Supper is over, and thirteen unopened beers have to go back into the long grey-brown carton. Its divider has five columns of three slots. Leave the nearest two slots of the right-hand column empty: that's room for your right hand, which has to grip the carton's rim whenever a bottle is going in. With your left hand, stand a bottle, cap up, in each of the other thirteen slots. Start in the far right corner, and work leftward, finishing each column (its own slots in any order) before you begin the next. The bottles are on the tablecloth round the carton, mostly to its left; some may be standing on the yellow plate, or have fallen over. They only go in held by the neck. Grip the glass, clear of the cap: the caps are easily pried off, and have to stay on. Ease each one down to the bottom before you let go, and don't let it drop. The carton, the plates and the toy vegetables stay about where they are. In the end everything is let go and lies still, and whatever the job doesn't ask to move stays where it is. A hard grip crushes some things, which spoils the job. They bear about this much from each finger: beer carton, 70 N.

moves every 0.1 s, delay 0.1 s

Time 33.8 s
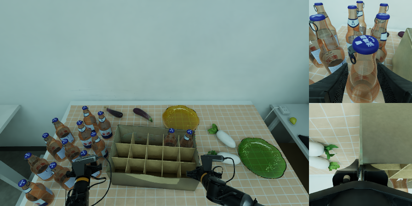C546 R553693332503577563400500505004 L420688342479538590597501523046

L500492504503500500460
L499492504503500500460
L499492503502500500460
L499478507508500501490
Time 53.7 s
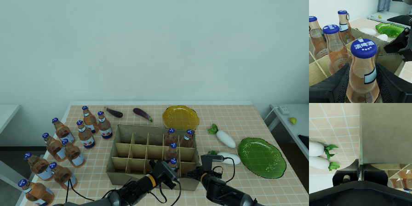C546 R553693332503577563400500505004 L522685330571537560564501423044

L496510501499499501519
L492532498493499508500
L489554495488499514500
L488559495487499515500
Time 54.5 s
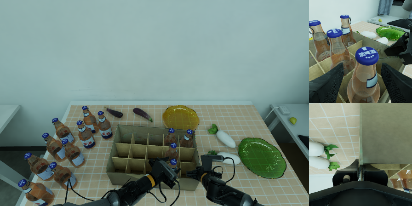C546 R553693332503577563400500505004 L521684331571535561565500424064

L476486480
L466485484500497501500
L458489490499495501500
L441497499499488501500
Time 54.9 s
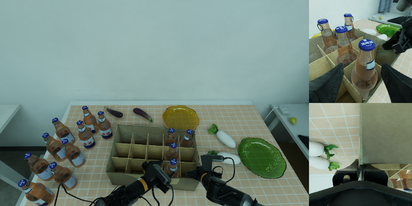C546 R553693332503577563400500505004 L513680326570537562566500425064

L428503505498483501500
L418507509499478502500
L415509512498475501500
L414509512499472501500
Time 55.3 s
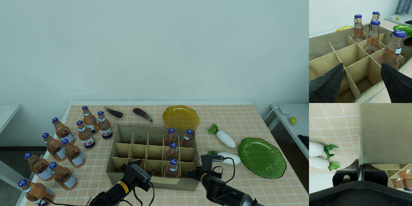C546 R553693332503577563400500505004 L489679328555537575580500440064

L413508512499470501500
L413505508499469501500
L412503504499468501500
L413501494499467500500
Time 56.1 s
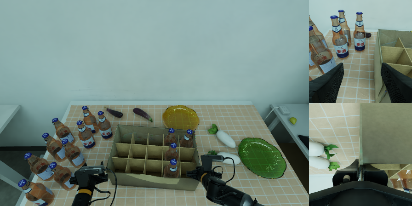C546 R553693332503577563400500505004 L430679329488536593599501512064

L428504470499467499500
L435507476499471499500
L442510481499475499500
L459511493500483499500
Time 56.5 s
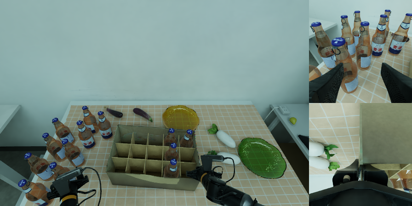C546 R553693332503577563400500505004 L406680320454536581588502548064

L473511501500491499500
L487507503500496500500
L494504502
L498503501
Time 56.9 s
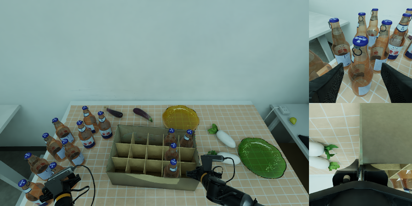C546 R553693332503577563400500505004 L398682320446536576582501558064

L499503500
L500503500
L500503500
L500502500
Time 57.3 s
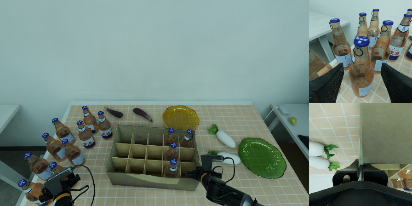C546 R553693332503577563400500505004 L397682320445536576581502558064

hold
hold
hold
hold
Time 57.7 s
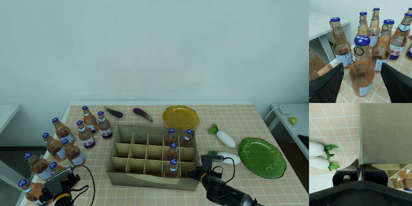C546 R553693332503577563400500505004 L397683320445537575581502558064

L496500506501500500500
L492500513503500500500
L488502519
L485503522
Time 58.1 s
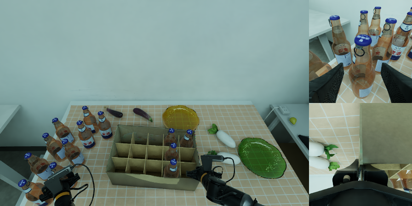C546 R553693332503577563400500505004 L395684322445537575581500559064

L486501520
L488498518
L492495513
L494493509
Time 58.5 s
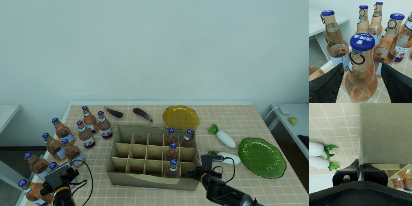C546 R553693332503577563400500505004 L392688327446538575581500558064

L496493505502500502460
L497493504501500502460
L498493503501500501460
L498493503501500501460
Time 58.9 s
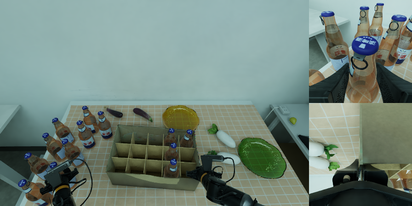C546 R553693332503577563400500505004 L391688328445537575581499559044

L499493503501501502460
L499493503501501502460
L497478506506501505490
L496462509511501509490
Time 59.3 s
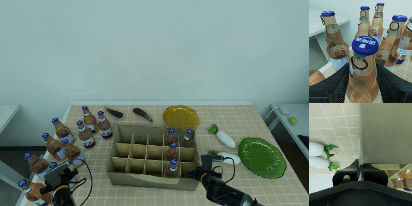C546 R553693332503577563400500505004 L391688328445538575581499559044

L496464509511501508490
L496466508511500507490
L496467508511500507490
L496466508510501508490
L496466508510501508490
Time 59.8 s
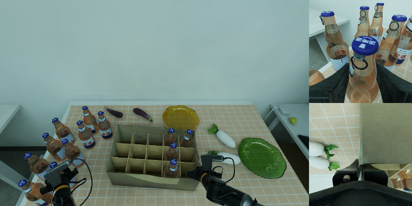C546 R553693332503577563400500505004 L391688329445538575581500559044

L496466508511501507490
L505449509508503505490
L515432510505506503490
L530420514504511502490
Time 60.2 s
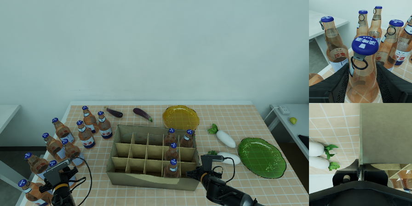C546 R553693332503577563400500505004 L391683330446537576582500558043

L541419517503515501490
L550422520503518501490
L555425522503520501490
L560429525504522500490
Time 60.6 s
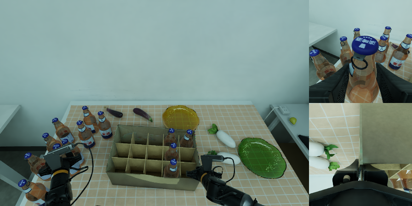C546 R553693332503577563400500505004 L404661337460537584590501543043

L562431527505523500490
L567442531505524500490
L572453534504525500490
L577467533504525499490
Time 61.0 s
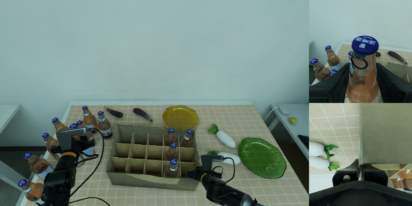C546 R553693332503577563400500505004 L426642347485536592599501516043

L579476531504525499490
L581480529505524499490
L581479527505523500490
L583477526507521499490
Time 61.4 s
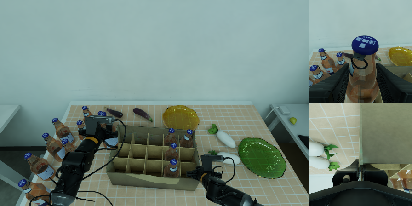C546 R553693332503577563400500505004 L452640358512539591599501487043

L583473524508520498490
L583475523508518497490
L582477522507517497490
L572482519506514497490
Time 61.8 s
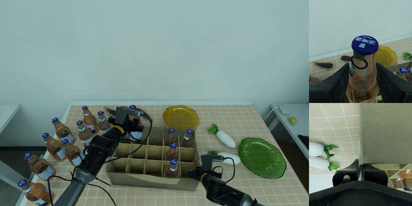C546 R553693332503577563400500505004 L481640367533540586593501464043

L562486516505512497490
L541490510505508497490
L525491505505504497490
L511485500506502496490
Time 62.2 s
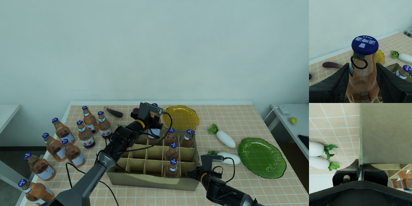C546 R553693332503577563400500505004 L501645373543543580588501452043

L503477498507500495490
L499472497508500495490
L499471497508500495490
L498472496507500496490
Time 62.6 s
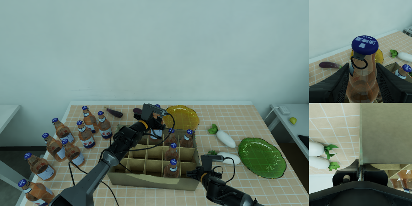C546 R553693332503577563400500505004 L503647374544543579587500451043

L498473496507500496490
L498476496506500497490
L499479497505500497490
L499486498503500498490
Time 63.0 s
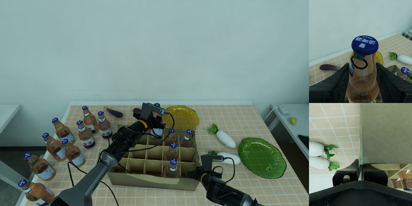C546 R553693332503577563400500505004 L503643373545539580587501451043

L500493499
hold
L501502500
L501503500
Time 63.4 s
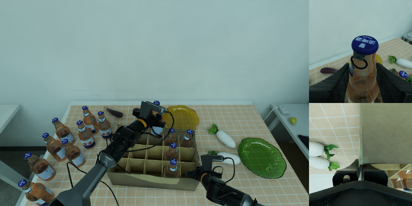C546 R553693332503577563400500505004 L503640373545536581587500451043

L500502501
L500502501
L500502501
L500502501
L500503501
L500503501
L500502501
L499502499
L499500497
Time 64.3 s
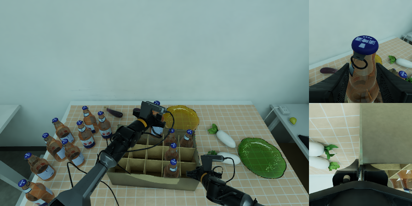C546 R553693332503577563400500505004 L503640373545537581587500451043

L499502497
L499504498
L499511498
L500517498
L500522499
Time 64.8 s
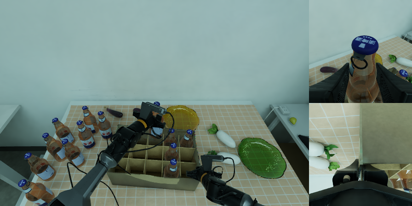C546 R553693332503577563400500505004 L503642373545537581587500451043

L500523499
L500522499
L501521499
L501522499
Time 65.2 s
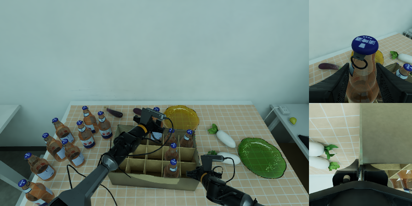C546 R553693332503577563400500505004 L503651373545538581587501451043

L501524499
L501534500
L502543500
L503552501
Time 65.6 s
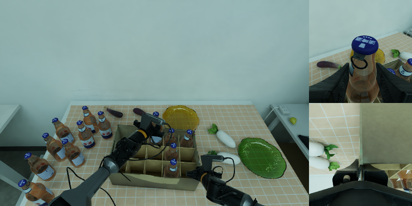C546 R553693332503577563400500505004 L502658373545537582588501452043

L502557501
L502552500
L501546500
L501533499
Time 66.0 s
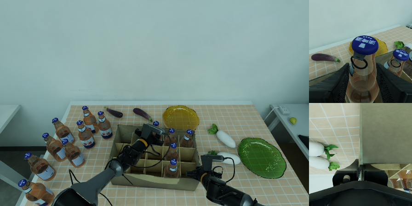C546 R553693332503577563400500505004 L503676373545538581587501451043

L501524499
L500517498
L500515498
L500514497499500499490
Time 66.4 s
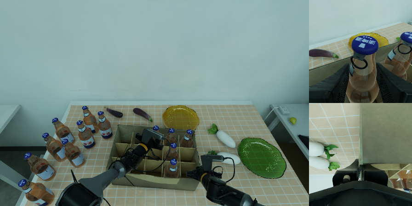C546 R553693332503577563400500505004 L503684373545537581587502451043

L499515497
L499512496498500500522
L499509496498500500522
L499506496499500500518
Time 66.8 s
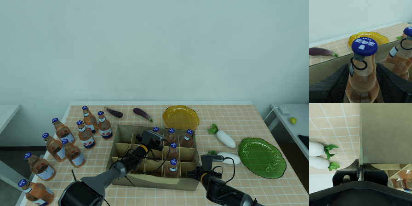C546 R553693332503577563400500505004 L503682374546533583587501451054

L496531493492500504500
L495557490484500509500
L495564490482500510500
L495560490483500509500
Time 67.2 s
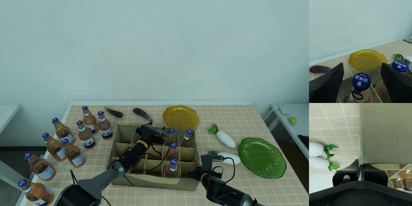C546 R553693332503577563400500505004 L504672375547521585587500451064

L493547486486500508500
L491527484490500506500
L488503479495500503500
L485486473
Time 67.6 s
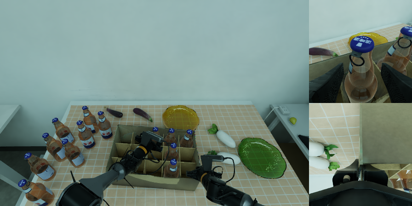C546 R553693332503577563400500505004 L502686371545537581587500451064

L475482475500498501500
L467485478499496501500
L448493483499491501500
L432500486499486501500
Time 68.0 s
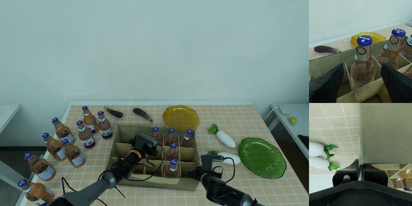C546 R553693332503577563400500505004 L494680363543537582588500453064

L420504488499482500500
L416506489499480500500
L414504490500478500500
L414502489500477500500
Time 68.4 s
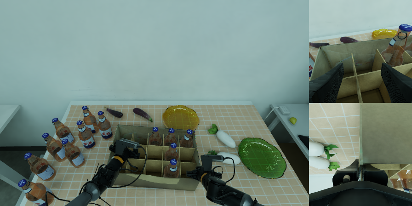C546 R553693332503577563400500505004 L468682359526538589596500472064

L415499485501476500500
L416497481501476500500
L416497478500475500500
L417497476499474500500
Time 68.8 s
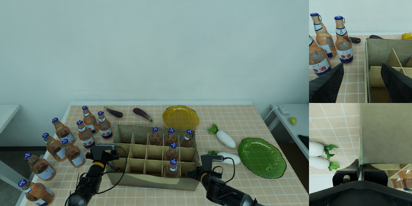C546 R553693332503577563400500505004 L440681355500537593600500500064

L418499476499473501500
L418501476499473500500
L426505483499476500500
L436508490499480499500
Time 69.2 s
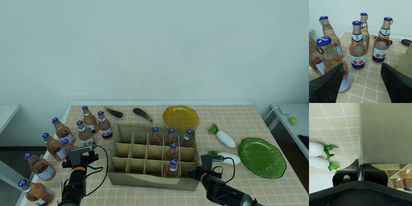C546 R553693332503577563400500505004 L412680348472537589595501530064

L457510499499488500500
L472507506500493500500
L485501507501497501500
L492497505
